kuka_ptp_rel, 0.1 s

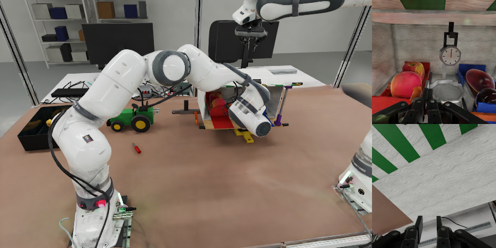R joints 30 1 17 -92 -30 99 -99, 505 -172 482, 43 -25 -87, 48 88 -1, 22. L joints -55 48 -21 -89 108 103 -135, 466 -119 185, 98 -2 -18, -1 -100 4, 0. Camera -546 287 723, 84 -11 -53, -13 -99 1

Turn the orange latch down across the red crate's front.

L: PTP_REL {A1 0.59, A2 -1.11, A3 0.02, A4 -1.99, A5 0.26, A6 0.12, A7 -0.85}
L: GRIP(0.3)
